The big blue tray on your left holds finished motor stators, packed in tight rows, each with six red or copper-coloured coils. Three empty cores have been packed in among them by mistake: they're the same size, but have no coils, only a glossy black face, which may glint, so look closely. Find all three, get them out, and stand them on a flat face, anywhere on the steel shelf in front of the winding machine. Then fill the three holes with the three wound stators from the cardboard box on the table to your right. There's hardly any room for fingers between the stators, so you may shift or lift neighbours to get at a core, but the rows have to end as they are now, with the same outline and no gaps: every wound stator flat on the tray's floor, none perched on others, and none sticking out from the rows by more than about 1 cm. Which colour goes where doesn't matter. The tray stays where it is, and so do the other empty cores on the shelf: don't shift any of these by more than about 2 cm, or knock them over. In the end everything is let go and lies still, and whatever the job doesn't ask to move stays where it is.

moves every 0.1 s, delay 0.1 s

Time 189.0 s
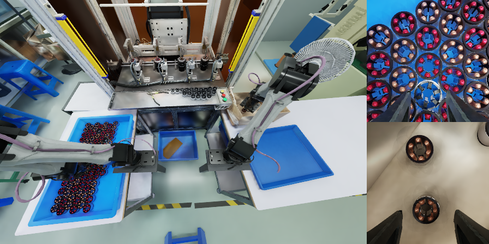C562 R621666372529591530572500431052 L358667263450584522538499593035

L500500502
hold
L502501501
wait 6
R500505501500500500493 L501504499
R499510501500500500493 L501507498
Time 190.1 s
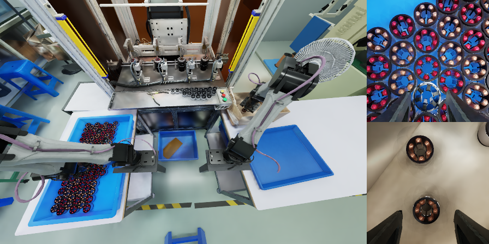C562 R621666372529591530572500431051 L358667264450584523539498592035

R499515501 L501509498
R499517501 L498507498
R499515502 L494503497499500503500
R501508503 L493500497499500504500
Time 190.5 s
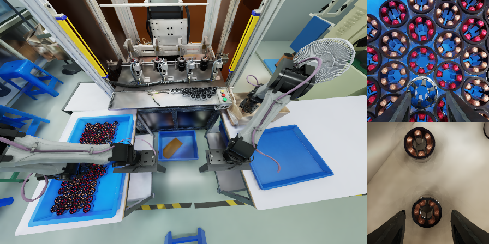C562 R620670372528591529572500431046 L360670264453585523539496592035

R501506504 L492500497499500504500
R502506504 L493500497500499503500
R502509503 L494502497
R502508502 L495501498
